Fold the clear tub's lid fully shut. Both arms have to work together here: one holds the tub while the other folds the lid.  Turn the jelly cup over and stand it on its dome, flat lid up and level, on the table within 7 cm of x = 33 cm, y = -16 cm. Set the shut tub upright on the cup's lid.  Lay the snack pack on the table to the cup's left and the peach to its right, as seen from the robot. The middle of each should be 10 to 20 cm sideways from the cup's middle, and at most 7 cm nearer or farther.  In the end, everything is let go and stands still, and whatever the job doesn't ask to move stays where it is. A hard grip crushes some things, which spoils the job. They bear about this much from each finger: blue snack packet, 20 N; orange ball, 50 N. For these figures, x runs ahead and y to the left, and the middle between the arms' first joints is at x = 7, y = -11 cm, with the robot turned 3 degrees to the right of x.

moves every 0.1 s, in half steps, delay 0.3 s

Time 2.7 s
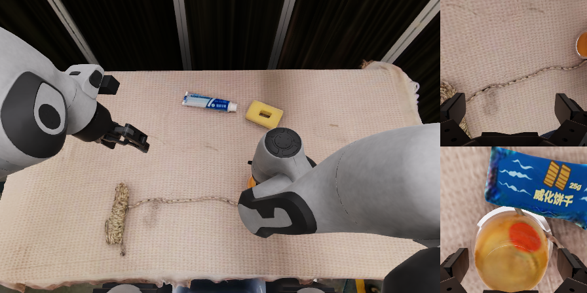C567 R528701302501600500476500403082e551545246 L447642308527596497594473478084e438540198

R498496502500500500460 L509502506493494496500
R493490505500500500460 L516504512486488491500
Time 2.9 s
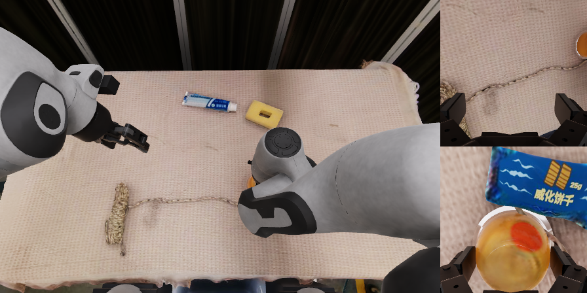C567 R528701302501600500476500403070e551545246 L447642308527596497594473478084e438540198

R477462513500500502460 L535510530468474479500
R461436518 L547514541453462470500
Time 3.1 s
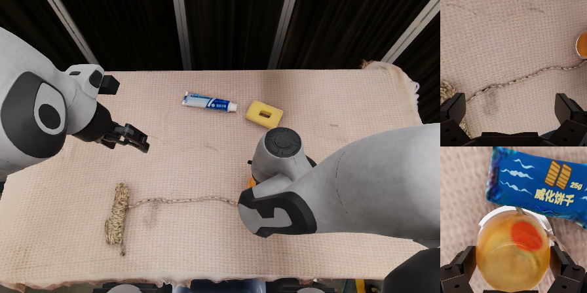C567 R528701302501600500476500403070e551545246 L447642308528596496594471480084e438540199

R454422525505482505490 L557516549440460467500
R454426525509468508490 L560514554433458467500
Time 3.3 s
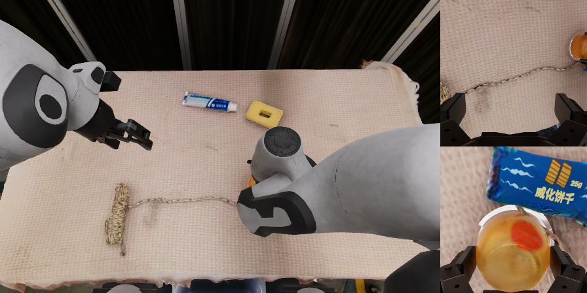C567 R527700303501600500476500403070e551544244 L449643309533594491593466488084e437539204

R452432533517450516490 L563510552427462470500
R449428538523434519490 L560512554424464474500
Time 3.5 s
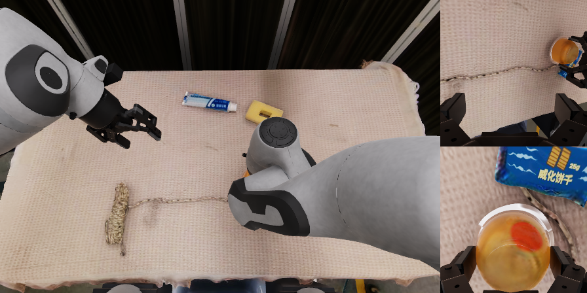C567 R522693305500600501479501402070e550542239 L455645313546586479589455510084e434538218

R444422541528426520490 L558514553421472477500
R442418543533422517490 L560512554419476479500
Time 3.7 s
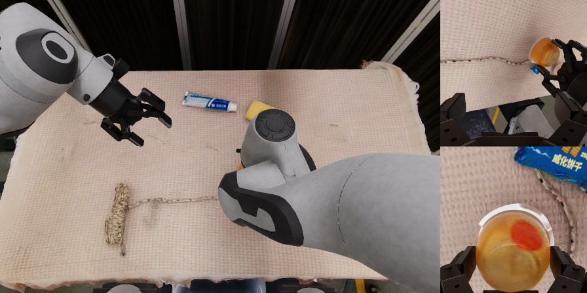C567 R516684309495600506499506400070e549540231 L464646320563569464577451542084e430542239

R439412548540418515490 L557512551422484483500
R436408550546418514490 L551512548427490487500
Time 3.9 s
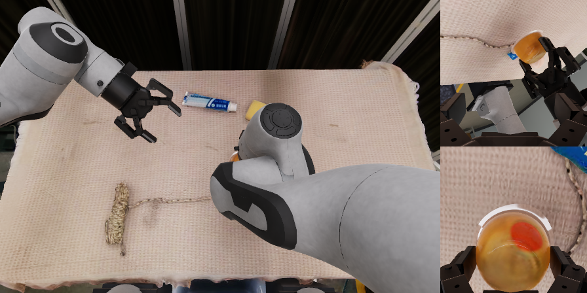C567 R512677313486598512522515404070e549540226 L470648325573550455566460563084e427549255

R441418545545426511490 L536506534451496492500
R446424542543432509490 L520500523470498496500
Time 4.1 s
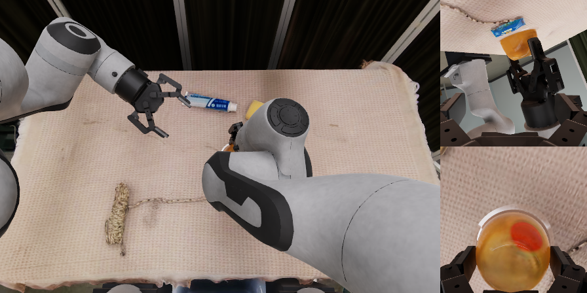C567 R506670317478596519544527414070e549539223 L476650330580530448559477577084e425559268

R463446529531454507490 L507496508489500502500
R480468516518476504490 L502496500
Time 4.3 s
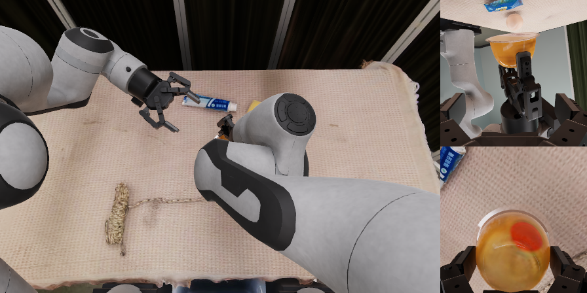C567 R502665320472593524558536427070e550539221 L480651333582518445557488581084e423565275

R497492505506492501490
L501504496
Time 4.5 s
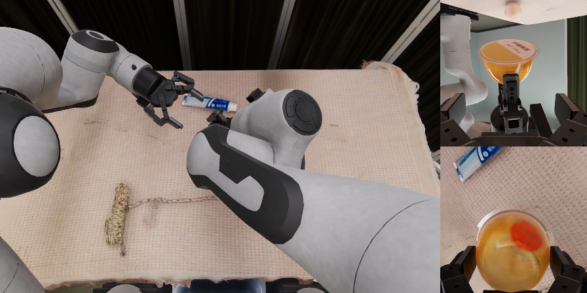C567 R497657325462588530572548449070e551538219 L481650335582512444556494582084e423569278

L501504496
L501504496
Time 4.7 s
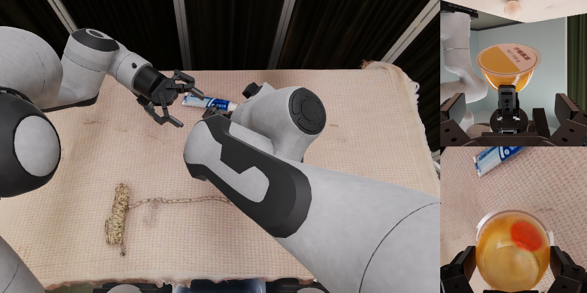C567 R496656325461587531573549453070e551538219 L481650335582512444557494582085e423569278

R498498502
hold
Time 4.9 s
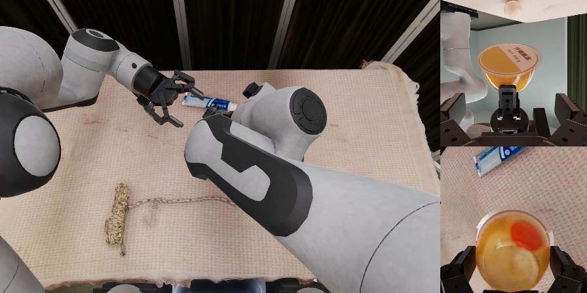C567 R496656325461587531573549453070e551538219 L481650335582512444557494582085e423569278

hold
hold
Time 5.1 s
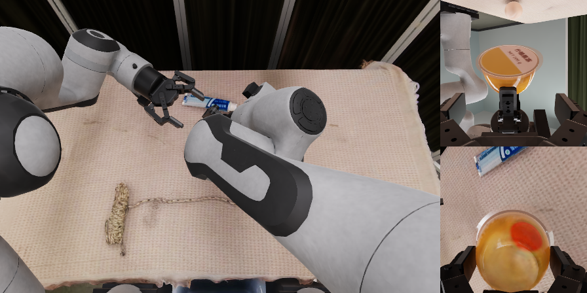C567 R496656325461587531573550453070e551538219 L481651335582512444557494582085e423569278

hold
hold
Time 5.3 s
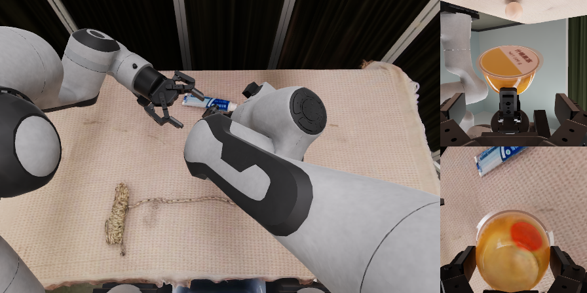C567 R496656325461587531573550453070e551538219 L481651334582513444557495582085e423569278

L509502494
R500498500500502498490 L519504486
L543508470
L559510461
L564512456
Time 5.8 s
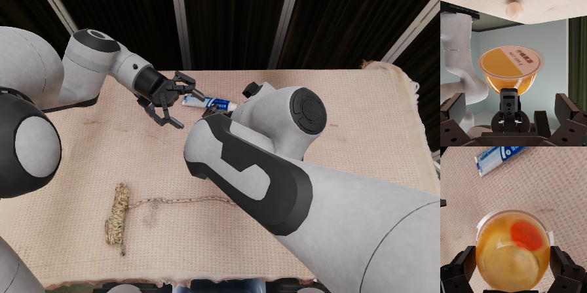C567 R496656325461587531573550453070e551538219 L482651334582513444557495582085e424569278

L559512461
L536506477
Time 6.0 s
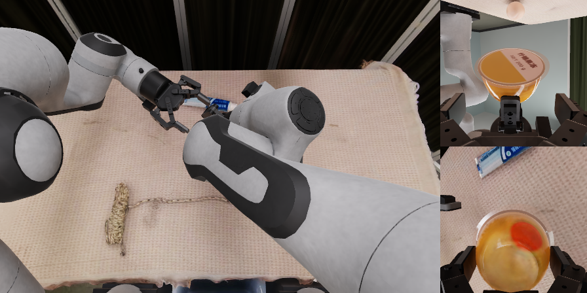C567 R496655325461587531573549453070e551538219 L487652330581513443558495582085e426567277

L521502488
L505500497498498500460
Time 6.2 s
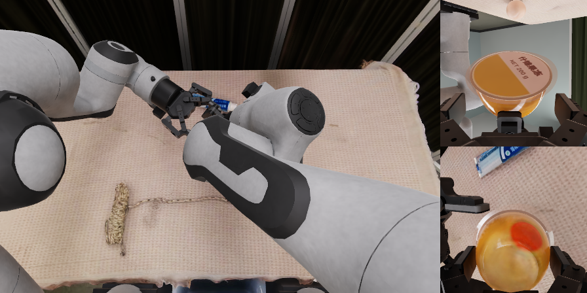C567 R496656325462587531573549453070e551538219 L495653325581513443558495582085e428565275

L502500498498498500460
L502500500500498500460
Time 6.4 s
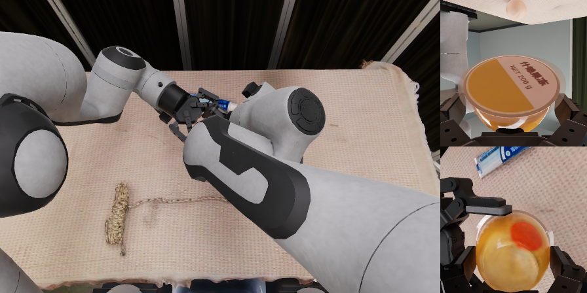C567 R496655325462587531573549453070e551538219 L497654323582513444557495582085e429564274

L500498500500500498460
R500498502502500500514 L502498500500500498460
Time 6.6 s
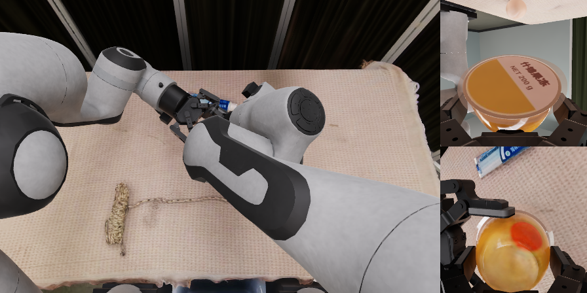C567 R496656325462587531573549452070e551538219 L497654323582513444557496582072e429564274

R500500502500500500511 L502500498500500498460
R502492498500500500511 L500500498498500498460
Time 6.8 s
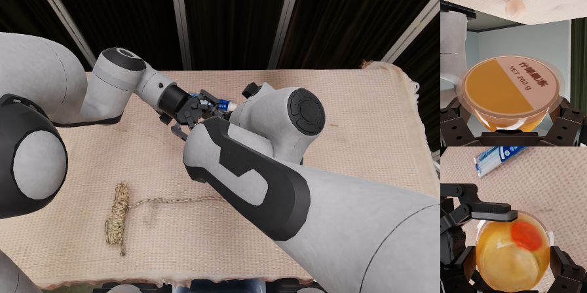C567 R496655325462587531573549453070e551538219 L497654323582513444557496582071e429564274

R506486493500500502505 L500500500
R521456480 L499496504
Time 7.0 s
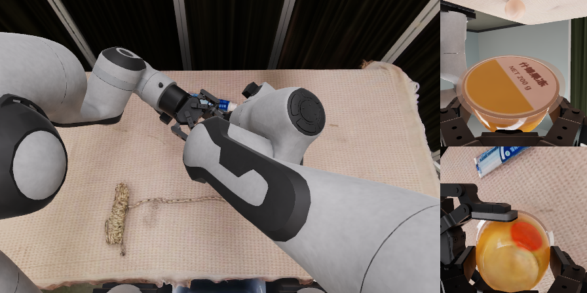C567 R496655325462587532573549453076e551538219 L498654323582513444557495582071e429564274

R535432469 L501496504
R555438463495498493500 L503500497507502497490
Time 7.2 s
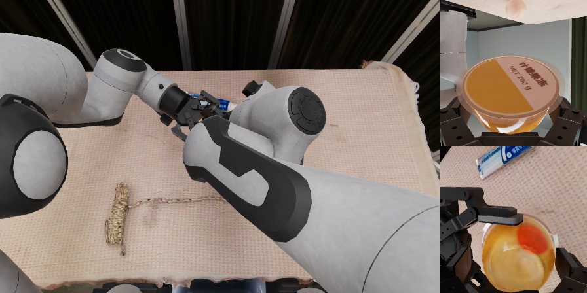C567 R496654325462587532573550453081e551538217 L498654322582513444557496582071e429564274

R565466463492496488500 L502506492514502493490
R588514470484494478500 L505516478534508483490
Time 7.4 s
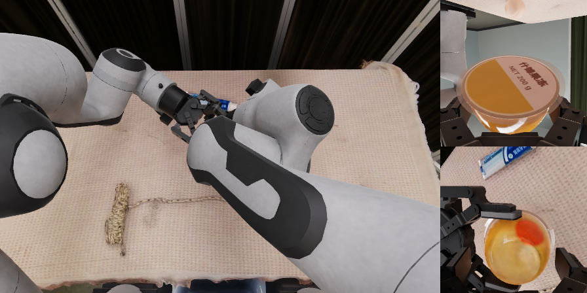C567 R498649324461586532572550453081e553538211 L497654323582512444557495582071e429564274

R602536471481492472500 L507524465550512474490
R622550466476492466500 L511530455560516466490
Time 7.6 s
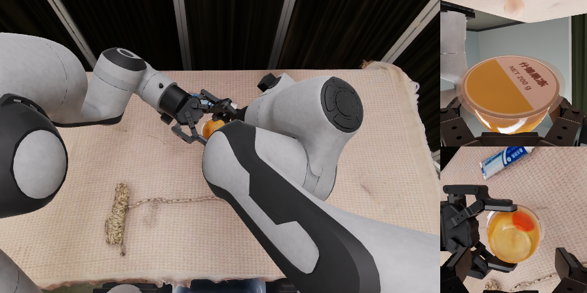C567 R504642320463588531574548453081e556539201 L498654323582512444557491582071e429564274

R622548464476490466500 L512534453568516461490
R618548464476490468500 L510536453568518461490
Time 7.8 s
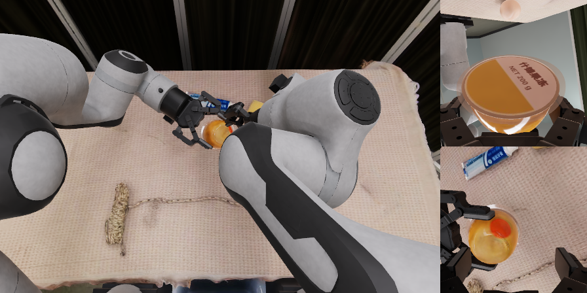C567 R517645316473593523581535452081e555539198 L499657319581515443559469575071e430563273

R611548466478490471500 L510534451568520461490
R577556465484492480500 L512530451566522459490
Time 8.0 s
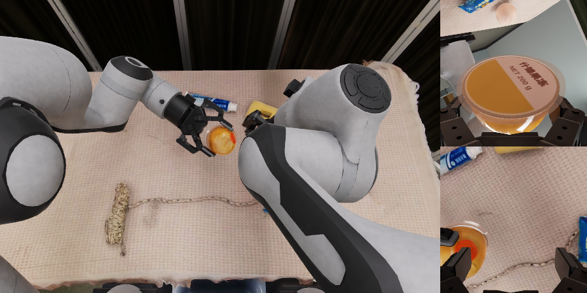C567 R526649314481597517584525453081e554539198 L500659316580517442557449564071e430562273

R548558465488494487500 L511532455566522459490
R510566461493496494500 L510534453566522459490
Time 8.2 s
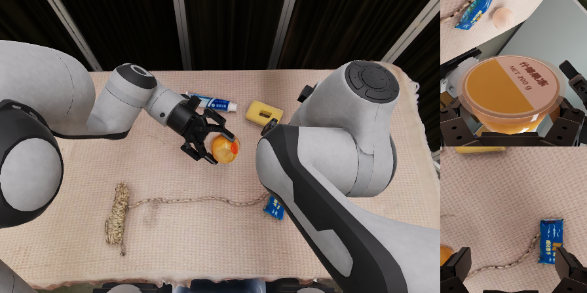C567 R539654310492599508588511454081e553539199 L501663311579520441552427545071e430561272

R491568463 L510534453566524459490
R481570463 L510532451564524458490
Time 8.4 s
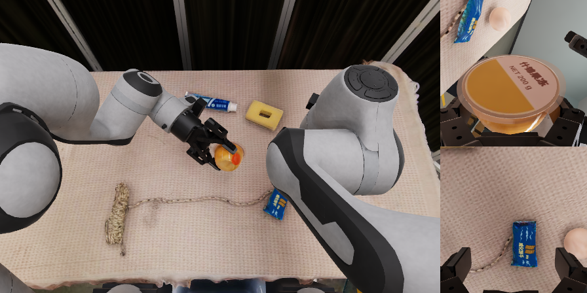C567 R547661305499600501590502456081e553539202 L503667305577522440538409514071e431561271

R479570463498500500500 L510534453562526458490
R481568463 L510534453562528456490
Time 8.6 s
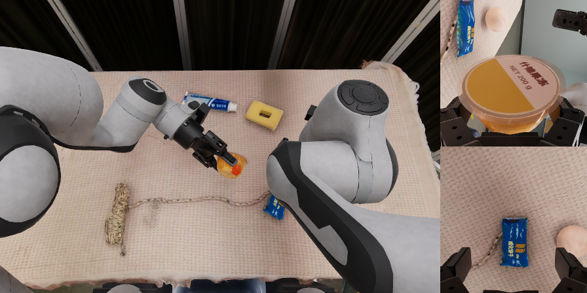C567 R547668302500600500590500457081e553539205 L505670301575526439523403488071e431560270

R481568465 L510534455562528456490
R486556470 L511534455561528456490
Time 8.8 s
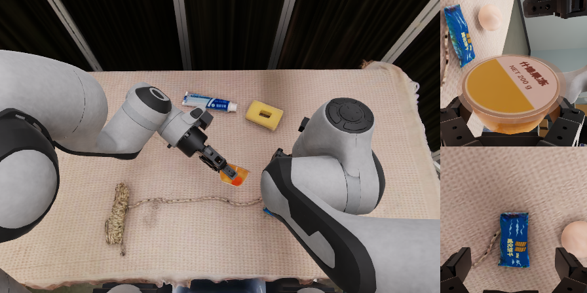C567 R545673299500600499590499457081e552538207 L506673297574527438510405469071e432560270

R489544473 L510534453561530456490
R490522488498500500500 L510534453559532455490
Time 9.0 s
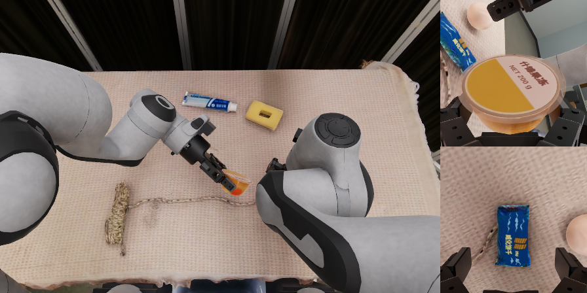C567 R544679295501600498590499457081e552538211 L507676292572530437490415448071e432559270

R493512492 L511534455559532455490
R496504499 L511534457555530454490
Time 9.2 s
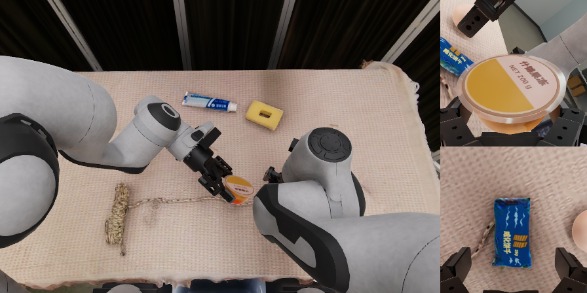C567 R543685292501600499590499457081e552538215 L508680288570532437470432433071e432559270

L509532459552530458490
L507538469537522469490
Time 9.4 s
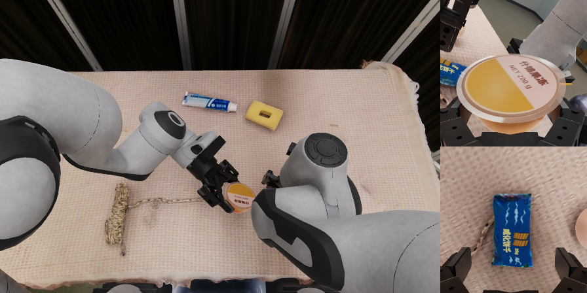C567 R542687291501600498590498457081e552538217 L510684282568535435447462424071e433560270

L505546478525516479490
L502558492513508488490
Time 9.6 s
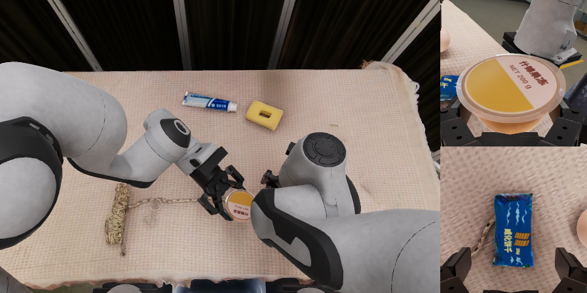C567 R542687291501600498590498457081e552538217 L511686279567536435437480425071e433560271

L498564498
L498548502
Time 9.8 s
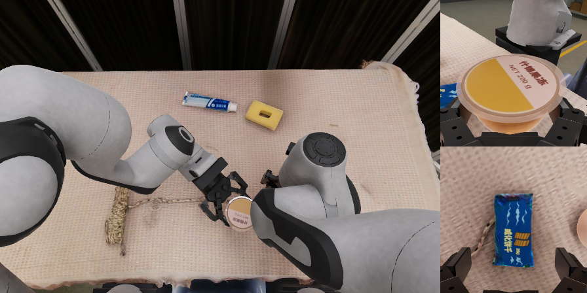C567 R542687291501600498590498457081e552538217 L512691275566538435430499429071e433563273

L498530500
L500512502500502500514
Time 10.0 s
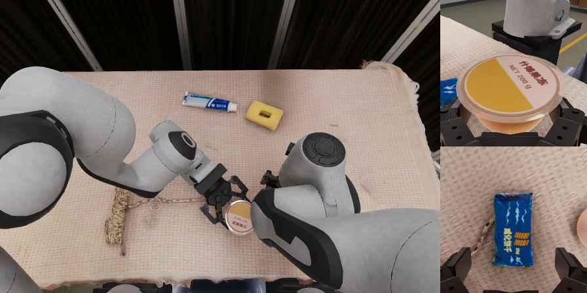C567 R542687291501600498590498457081e552538218 L512698275566538435430501429071e432567277

L498506502500502500514
L498502500500502500514
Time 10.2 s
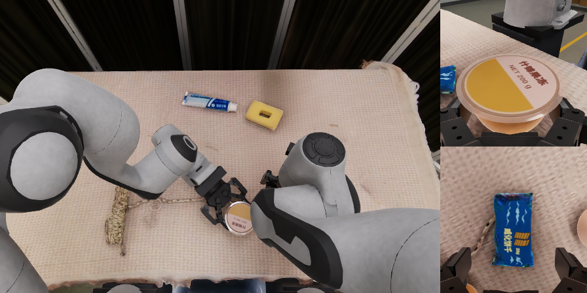C567 R542687291501600498590498457081e552538218 L512701275566538435429501429071e432569279

L496502499500500502509
L493500503
